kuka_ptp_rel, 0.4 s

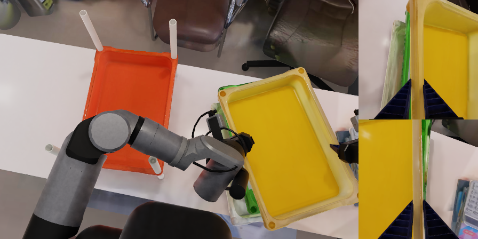R joints -34 -87 29 -73 -111 67 -126, 422 -460 224, 36 32 -88, 45 -88 -13, 19. L joints -106 17 -88 -96 56 70 -59, 387 -159 221, 56 -21 -81, 40 -78 48, 22. Camera 142 -21 1123, 29 5 -95, 18 -98 0

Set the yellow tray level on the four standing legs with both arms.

R: PTP_REL {A1 -1.20, A2 -2.02, A3 -0.25, A4 -3.70, A5 0.21, A6 0.62, A7 4.32}
R: GRIP(0.0)
L: PTP_REL {A1 -1.18, A2 3.84, A3 1.39, A4 -3.29, A5 1.98, A6 0.56, A7 1.19}
L: GRIP(0.0)
